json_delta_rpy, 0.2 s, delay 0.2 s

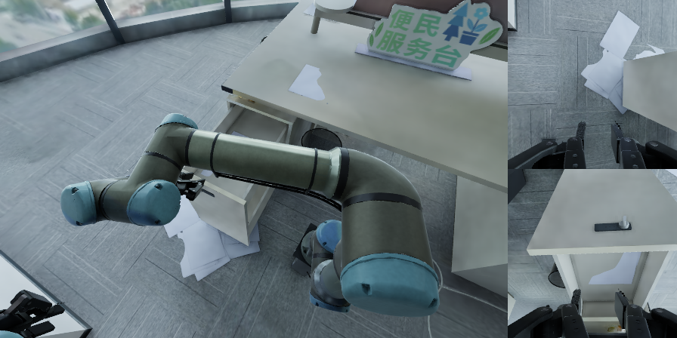R 439 -163 788, -1 -68 -73, 100 1 -2, 40. L 427 244 854, 3 -25 -97, 10 -96 26, 29. Camera 114 -1 1365, 30 -43 -85, -83 -56 0

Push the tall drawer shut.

{"right": {"position": {"x": -2.3, "y": 2.3, "z": -0.1}, "rotation": {"roll": -0.1, "pitch": 0.0, "yaw": 0.5}}, "left": {"grip": 0.34}}
